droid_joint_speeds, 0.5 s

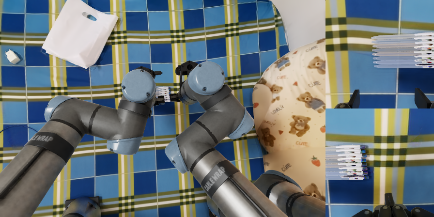R joints -55 -97 -122 -52 90 34, 451 -156 91, 0 -1 -100, 0 -100 1, 0. L joints -110 -105 -112 -53 90 -20, 443 1 87, -1 0 -100, -1 -100 0, 79. Camera 355 -28 734, 10 -6 -99, -9 -100 5

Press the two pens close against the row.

[0.00, -0.16, -0.12, 0.28, 0.00, 0.00, 1.00, 0.03, 0.06, -0.01, -0.04, 0.01, 0.02, 0.01]
